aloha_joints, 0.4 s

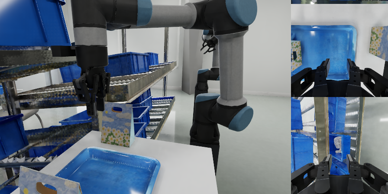R joints -88 -107 100 -81 -134 183, 21 -240 334, 69 0 -72, -72 0 -69, 32. L joints -134 -78 83 -95 -90 46, 310 1111 199, 0 0 -100, 0 -100 0, 36. Camera 59 1494 346, 28 -92 -26, -96 -29 0
[-2.345, -1.356, 1.440, -1.660, -1.571, 0.799, 0.42, -1.530, -1.865, 1.753, -1.421, -2.331, 3.197, 0.37]

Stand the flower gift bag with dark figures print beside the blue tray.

[-2.184, -1.080, 1.068, -1.560, -1.572, 0.961, 0.43, -1.530, -1.865, 1.753, -1.421, -2.331, 3.197, 0.37]
